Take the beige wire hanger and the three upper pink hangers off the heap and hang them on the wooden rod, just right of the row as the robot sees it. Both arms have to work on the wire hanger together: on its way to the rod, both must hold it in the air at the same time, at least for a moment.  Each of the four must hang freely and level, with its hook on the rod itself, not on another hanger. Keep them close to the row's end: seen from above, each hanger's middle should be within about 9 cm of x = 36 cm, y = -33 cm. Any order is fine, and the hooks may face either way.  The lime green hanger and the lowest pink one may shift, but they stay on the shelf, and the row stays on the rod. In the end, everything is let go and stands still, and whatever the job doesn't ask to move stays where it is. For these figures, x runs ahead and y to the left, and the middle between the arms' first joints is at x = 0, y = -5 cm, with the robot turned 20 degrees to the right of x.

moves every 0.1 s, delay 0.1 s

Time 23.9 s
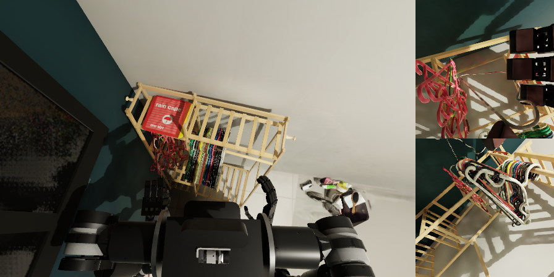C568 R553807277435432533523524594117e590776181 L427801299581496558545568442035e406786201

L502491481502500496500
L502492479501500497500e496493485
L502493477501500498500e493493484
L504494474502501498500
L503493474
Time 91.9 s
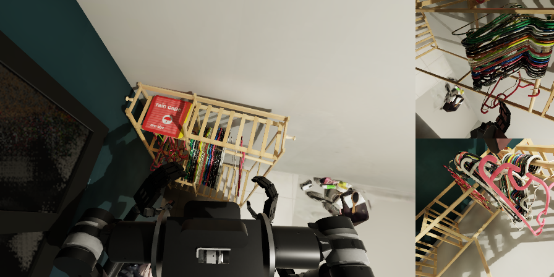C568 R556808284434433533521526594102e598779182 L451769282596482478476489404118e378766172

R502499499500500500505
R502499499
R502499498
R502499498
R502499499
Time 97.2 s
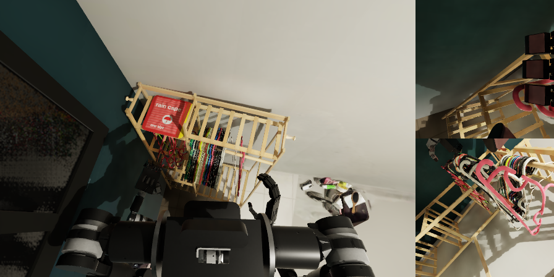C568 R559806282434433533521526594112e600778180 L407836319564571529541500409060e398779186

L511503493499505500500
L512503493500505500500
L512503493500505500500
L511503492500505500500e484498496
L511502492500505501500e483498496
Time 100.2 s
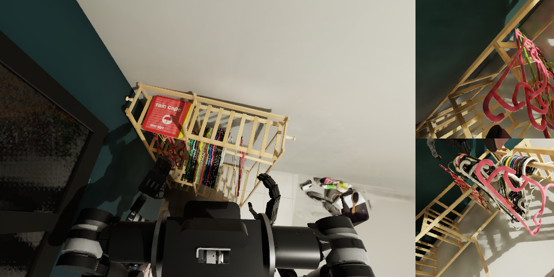C568 R559806282434433533521526594112e600778180 L418828320569567529521520404101e387780187

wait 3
L497503502500499501486
L494507505499497501486
L493508506499496500487
L493507505499497500485
L494508504499498501493
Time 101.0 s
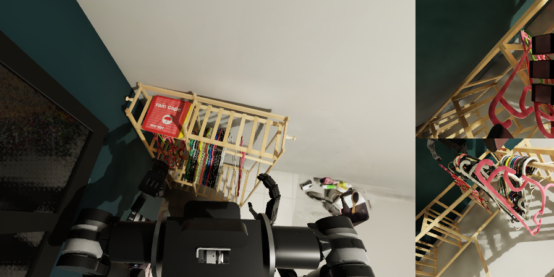C568 R559806282434433533521526594112e600778180 L415831322567568531525519405073e389781189

L495508504499498501490
L498508503
L499508502
L500508501
L500508501
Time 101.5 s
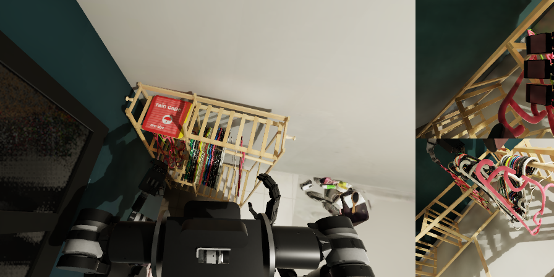C568 R559806282434433533521526594112e600778180 L414835323565569531526518405062e390782191

L500505501
L500501501500499500490
L500500501500499500490
L500500501500500500493e494500501
L500500502500500500490e492500501
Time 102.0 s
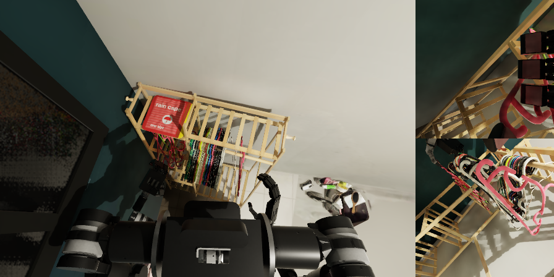C568 R559806282434433533521526594112e600778180 L413837324565569532527518406042e391782191

L501500501500500500496
hold
hold
hold
L500500501500500500492
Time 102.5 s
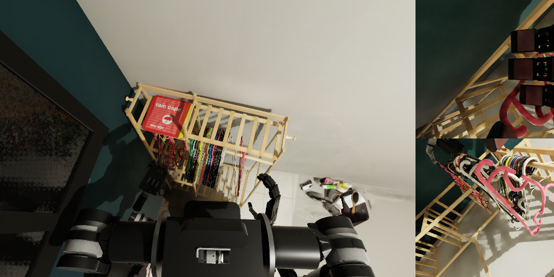C568 R559806282434433533521526594112e600778180 L414837324565569532527518406037e389782192

L500500501500500500492
L499494499501500500500
L499488498503500500500
L499486497504500500500
L499486496503500500500
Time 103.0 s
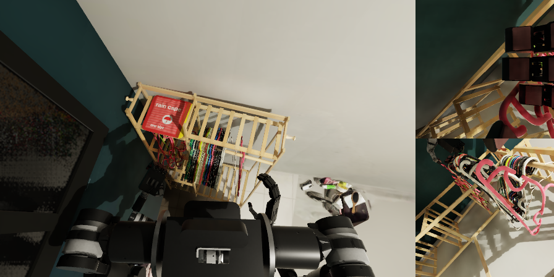C568 R559806282434433533521526594112e600778180 L413833323565568534527521406028e389782191

L500493498
hold
hold
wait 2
L500498497501500499500
L499497494501501498500
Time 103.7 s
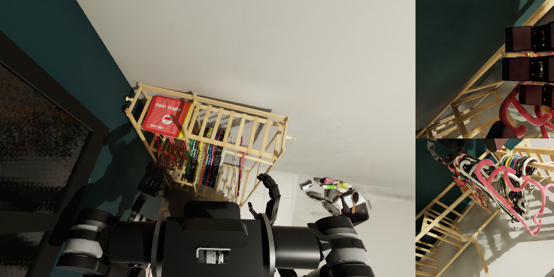C568 R559806282434433533521526594112e600778180 L413830322565567536527523407028e389781189

L499495489502502496500
L499493485503502495500
L498492479503502493500
L498490476504502492500
L497489473505503491500
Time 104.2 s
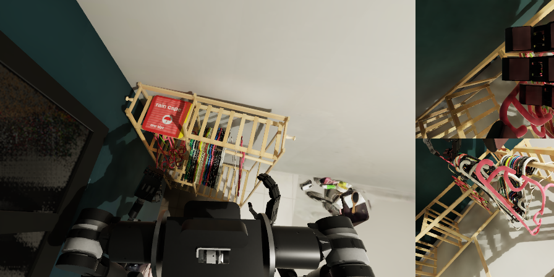C568 R559806282434433533521526594112e600778180 L413826315573558536526526407028e386778185

L497488471505503490500
L497487470504503490500
L498486468505504489500
L497486466506504488500
L497485466506504488500
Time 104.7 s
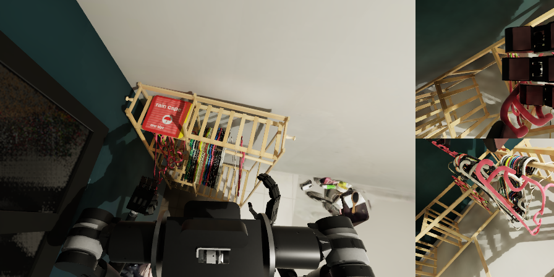C568 R559806282434433533521526594112e600778180 L411817296587535536526530408028e382773178

L497485465506504488500
L497485464506504488500
L498484464506504488500
L499484465506504487500
L502485467505505488500
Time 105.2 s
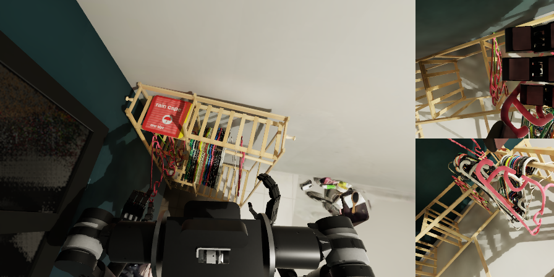C568 R559806282434433533521526594112e600778180 L409809279594511531526534410028e379771176

L505485470505506489500
L509485474505507489500
L513486477504508490500
L518487481503509491500
L521488484503510492500
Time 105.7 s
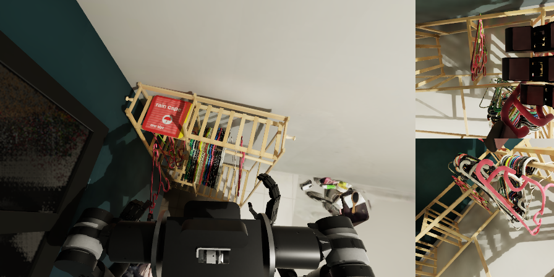C568 R559806282434433533521526594112e600778180 L414800264598489518521536409028e379771176

L525488489503511494500
L529489493503512495500
L534490498502513495500
L538491502501514496500
L541492505501515498500
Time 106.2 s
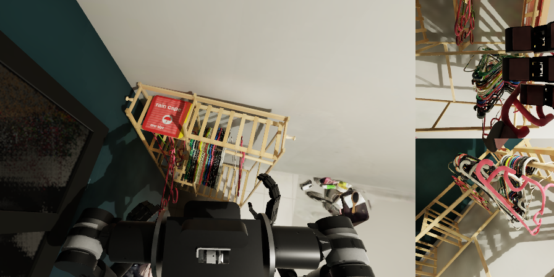C568 R559806282434433533521526594112e600778180 L430795259597477495504538408028e380774180

L543492507501515499500
L542492509500515499500
L540492510500515499500
R501500500 L537492510499515500500
R501500500500499500500 L535492509498516500500
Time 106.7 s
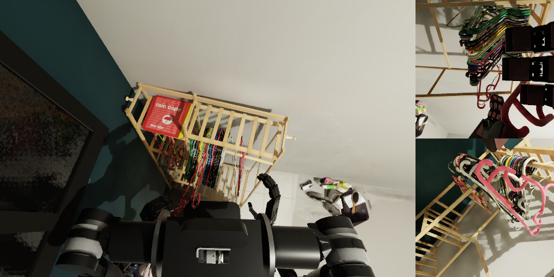C568 R559806282434433533521526594112e601778179 L454790263590475465475537411028e382780190

R502500498500496500500 L530492508497515500500
R503499497500495500500 L527492509497514501500
R505499496500492500500 L523491508496514501500
R507499494501489500500 L520491507495515501500
R509499493501486499500 L516491506494514502500
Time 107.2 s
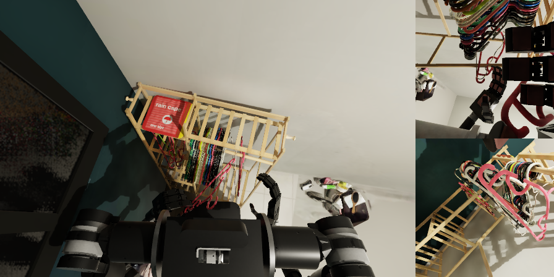C568 R560806281431433526511526596112e607778179 L467786267578472444452530418028e382785199

R510499493501485499500 L513491506494513503500e499506515
R510499492501484499500 L510491505493514503500e498506516
R510499492501483500500 L507491506492513503500
R511499492502484499500 L505491505492513503500
R511499492502484499500 L505491505492514503500
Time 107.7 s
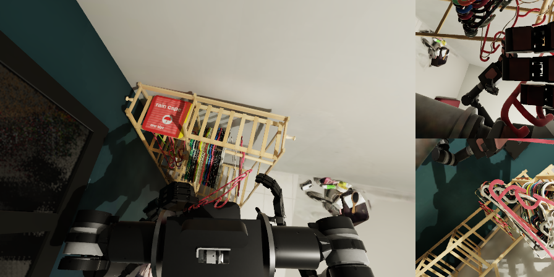C568 R565805276427432504482524595112e624780182 L473782269563467430430516430028e381788208

R510499492501483499500 L505491505492513503500
R510499492501483499500 L505491505492513503500
R511498493501484499500 L505491505492514503500
R511498493502484499500 L505491505492513504500
R510497493502484500500 L505491505492513504500
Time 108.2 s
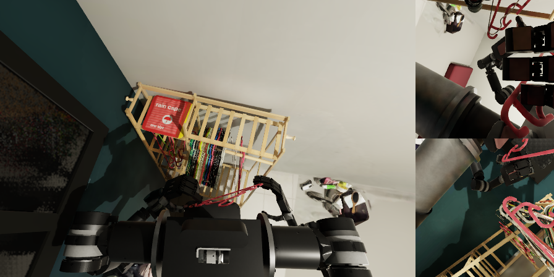C568 R570804272429433479453523586112e640781191 L476777272545457422414500450028e377790221

R509496494501485500500 L505491504492514503500
R507493495501486499500 L506492505492513503500
R507491496501486499500 L506492505492513503500
R506488497502486499500 L505491505493513503500
R504485498502487499500 L505492505493513503500
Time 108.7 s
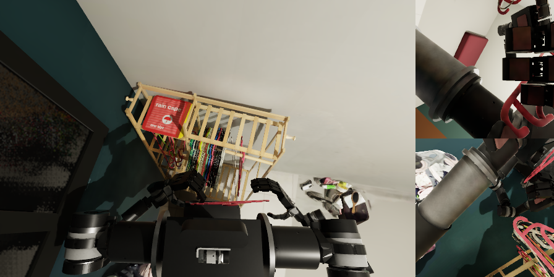C568 R574799268439434457430521568112e651781202 L479771274526446420403487477028e376791238

R503482499501488500500 L504494504494511503500
R502480500501489500500 L504494503495509502500
R500477501501490499495 L503496502496506501500
R499474502501490499495 L502497502497504501500
R499472503501490500500 L501498501
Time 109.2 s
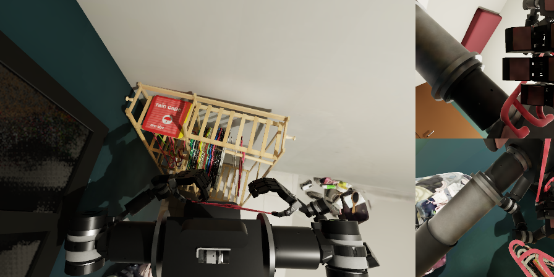C568 R575789268448434445418520553107e658780208 L481769276517439422402483493028e377790248

R498470504501491500500
R497469504501492499495
R497469503501492499495
R497472503501492500500
R497476503501493500500
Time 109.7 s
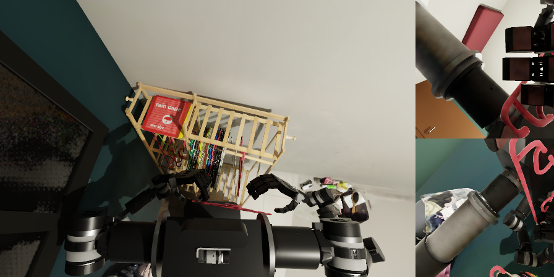C568 R573772270458435437410520539102e663778215 L481769276516439423402482494028e378790249

R498481503501495500500
R499486502501496500500
R499492501
R499496501
hold
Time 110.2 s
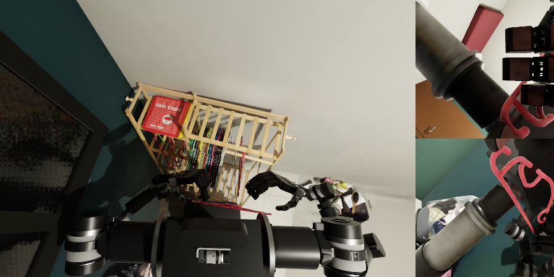C568 R572764271463436433408520533102e665778220 L481769276516439423402482494028e378790249

hold
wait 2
R498501496500500500484
R495502492500500500484
R496501494
R497501495499500499485
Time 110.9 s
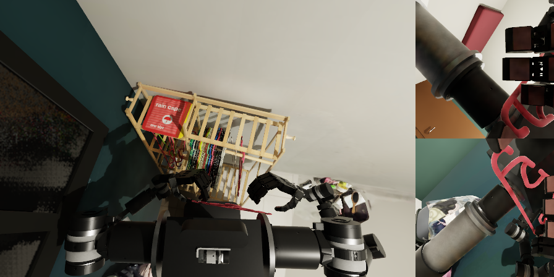C568 R571765269463436433408520533086e665778219 L481769276516439423402482494028e378790249

R496501494499500499485
R497501494
R497501495499500500490
R497501495499500500491
R497501494
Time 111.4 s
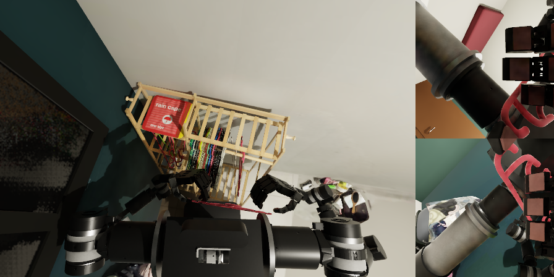C568 R569765266462435434408521532062e665778217 L481769276516439423402482494028e378790249

R498501496
R499501496
R499500496
R499500496
R499500496
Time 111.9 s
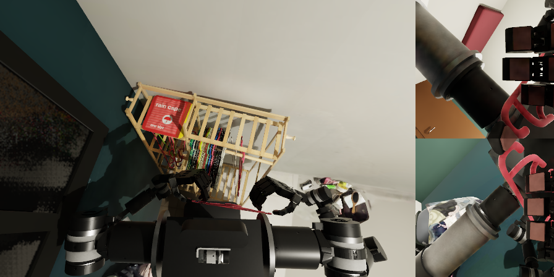C568 R568765264462435434408521532062e665777215 L481769276516439423402482494028e378790249

R499500497
R500500498
R500500498
R500500497
R500500497
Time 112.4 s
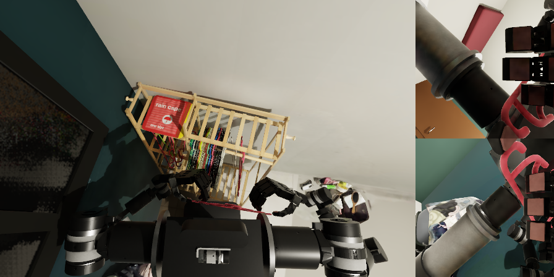C568 R568766263462435434408521532062e665777214 L481768276516439423402482494028e378790249

R499500498
R499500498
R500500497
R499500498500500500490
R498500500500500500490
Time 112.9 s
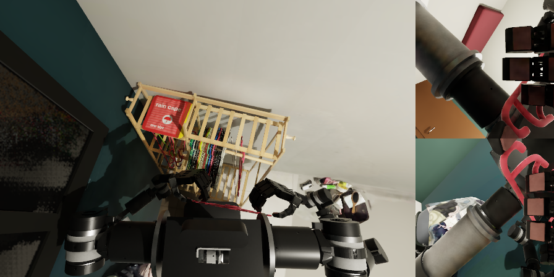C568 R568766262462435434408521532057e665777214 L481769276516439423402482494028e378790249

R498500500500499500491
R498500500500499500489
R499500500500500500496
R499500500500500500495
R499500500500500500495
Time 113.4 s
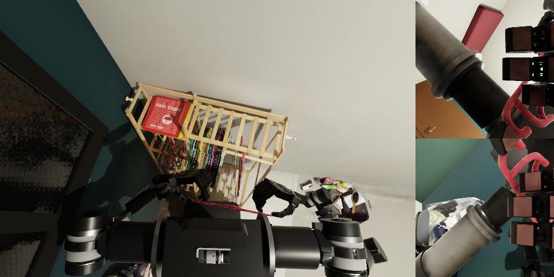C568 R567766262463435434408521532037e665777214 L481769276516439423402482494028e378790249

R499500500500500500495
R499500500500500500496
R499500500500500500495
hold
hold
